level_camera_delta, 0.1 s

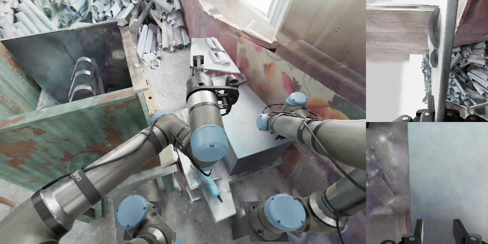R 519 853 558, 6 100 5, -29 -3 96, 40. L 33 302 480, -2 -1 100, 4 100 1, 7. Camera 920, -3 79 62, 100 3 0

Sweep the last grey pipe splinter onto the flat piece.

R500500500500500500499 L411470531500475500493
